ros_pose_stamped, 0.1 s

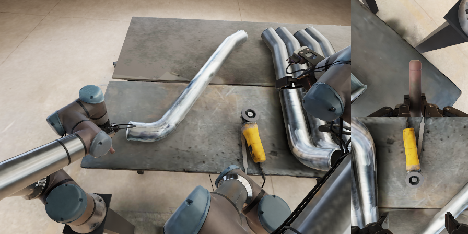R 373 -403 428, 49 0 -87, 0 100 0, 88. L 288 317 114, -8 9 -99, -66 74 12, 19. Camera -119 -11 924, 57 1 -82, 5 -100 2
right_pose: {position: {x: 0.3729, y: -0.4031, z: 0.4280}, orientation: {x: -0.002, y: 0.967, z: 0.000, w: 0.254}}
right_gripper: {position: 0.0876}
left_pose: {position: {x: 0.2879, y: 0.3173, z: 0.1141}, orientation: {x: 0.354, y: -0.933, z: -0.055, w: 0.022}}
left_gripper: {position: 0.0189}

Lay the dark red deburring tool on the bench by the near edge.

left_pose: {position: {x: 0.2845, y: 0.3314, z: 0.0939}, orientation: {x: 0.378, y: -0.924, z: -0.054, w: 0.023}}
left_gripper: {position: 0.0001}
